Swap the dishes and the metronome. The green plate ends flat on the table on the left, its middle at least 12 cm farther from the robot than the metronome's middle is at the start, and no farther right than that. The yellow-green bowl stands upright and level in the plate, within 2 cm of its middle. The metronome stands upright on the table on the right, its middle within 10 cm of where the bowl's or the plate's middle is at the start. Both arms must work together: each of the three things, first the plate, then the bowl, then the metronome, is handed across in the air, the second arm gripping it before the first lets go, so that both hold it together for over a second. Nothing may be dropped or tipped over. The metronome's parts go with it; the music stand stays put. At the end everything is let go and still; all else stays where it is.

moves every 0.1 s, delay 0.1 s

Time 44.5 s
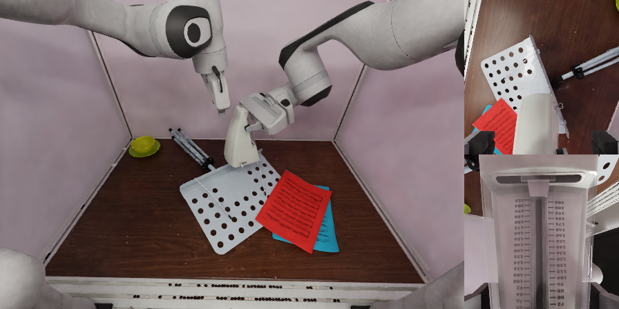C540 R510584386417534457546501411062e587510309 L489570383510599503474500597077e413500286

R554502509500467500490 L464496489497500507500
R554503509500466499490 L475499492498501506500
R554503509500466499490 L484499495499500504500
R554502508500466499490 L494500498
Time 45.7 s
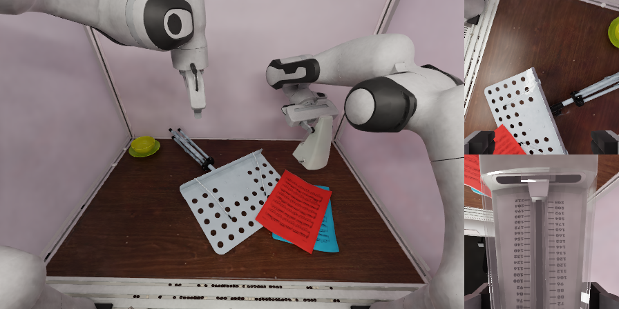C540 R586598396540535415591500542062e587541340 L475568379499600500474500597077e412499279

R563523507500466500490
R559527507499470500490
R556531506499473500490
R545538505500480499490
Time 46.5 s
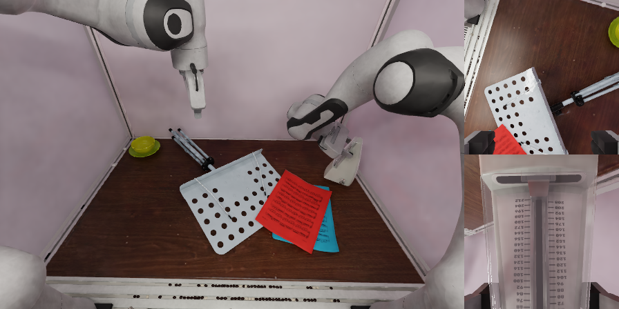C540 R622625400578535448555500583062e592532335 L475568379500600500474500597077e412499279

R501513502
R500505502
R500504501
R500503501
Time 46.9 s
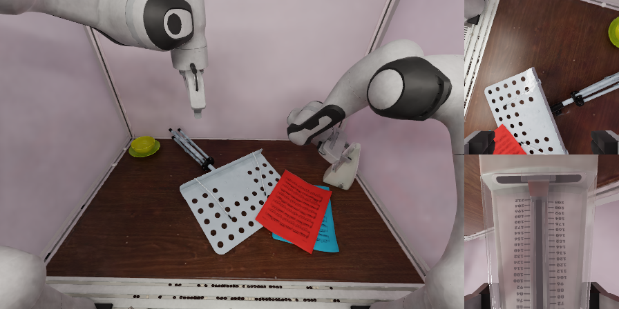C540 R623630400578535448555500584062e593535337 L475568379500600500474500597077e412499279

R500503501
R500503501
R500503501
R500503501
R500503500
R501503500
R500503500
R500503500500500500517
R500503500500500500517
R500503500500500500514
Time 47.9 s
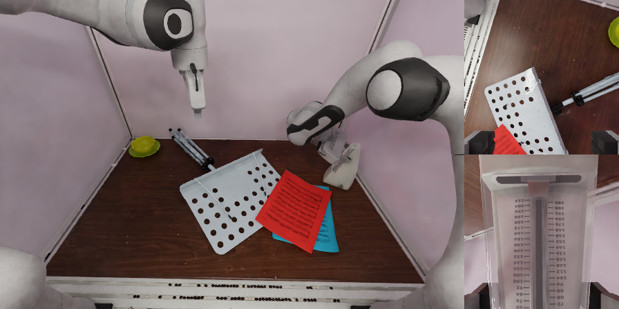C540 R623631401579534449555500584079e592536338 L475568379500600500474500597077e412499279

hold
R499497500
hold
hold
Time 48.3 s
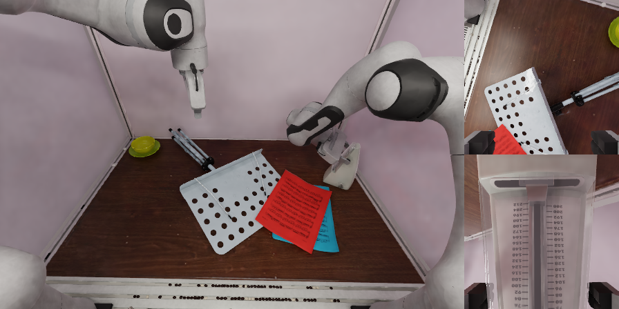C540 R623630401579534449555500584078e592536338 L475568379500600500474500597077e412499279

hold
R496497503
R491494506
R480488513
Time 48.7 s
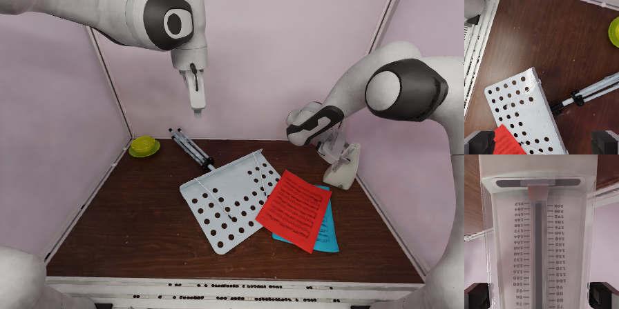C540 R621629402579534449554500584078e591537338 L475568379500600500474500597077e412499279

R472484517
R469483520
R471483519
R480488515
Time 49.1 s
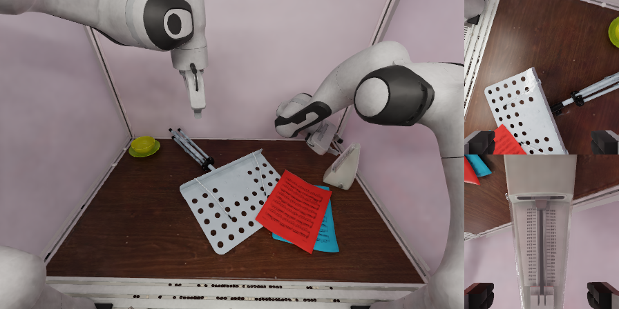C540 R609622409579534449554500584078e587540339 L475568379500600500474500597077e412499279

R487492510
R496498504
hold
hold
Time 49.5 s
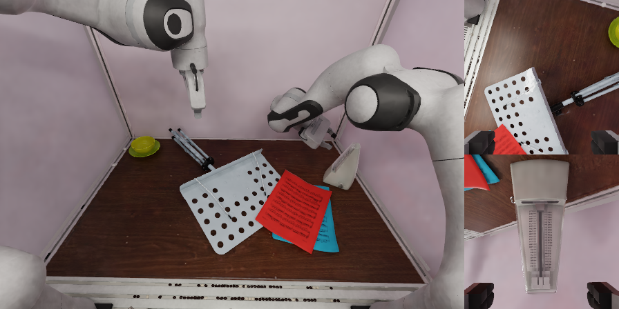C540 R606620411579534449554500584078e585543340 L475568379500600500474500597077e412499279

hold
hold
hold
hold
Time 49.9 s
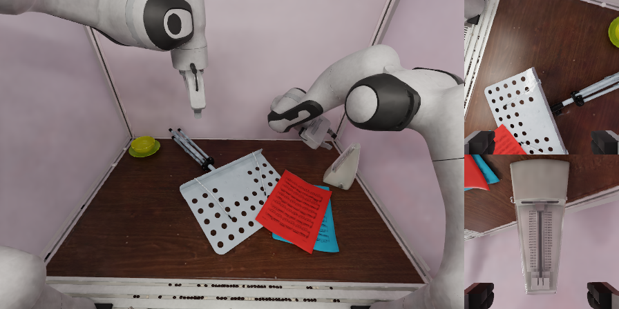C540 R606620411579534449555500584078e585543340 L475568379500600500474500597077e412499279

hold
hold
hold
hold
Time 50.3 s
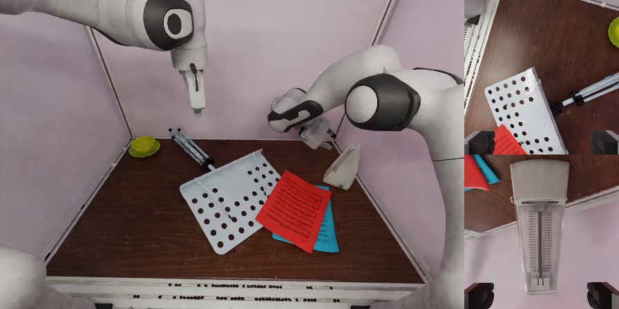C540 R606620411579534449555500584078e585543340 L475568379500600500474500597077e412499279

hold
hold
hold
hold
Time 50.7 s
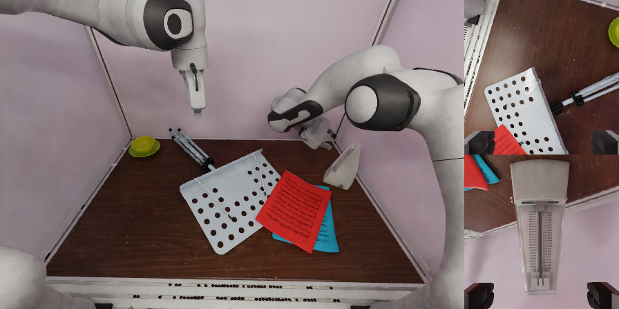C540 R606620411579534449555500584078e585543340 L475568379500600500474500597077e412499279

done
